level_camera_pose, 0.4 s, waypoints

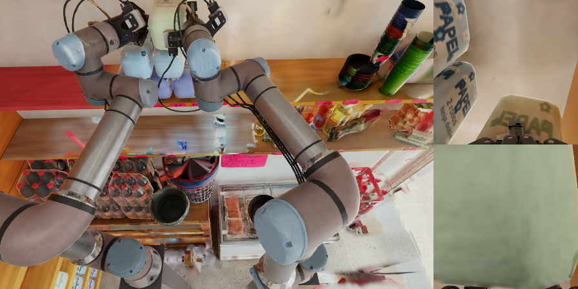R -88 409 771, -18 19 96, 1 -98 20, 45. L -218 407 774, 47 18 86, 2 -98 19, 0. Camera 1096, -1 82 57, 100 1 0
R478602443482519596501402520045 L445602443547518586502402519000

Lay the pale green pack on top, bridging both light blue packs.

R469604444480520596501402521045 L438603445548518586502402520000
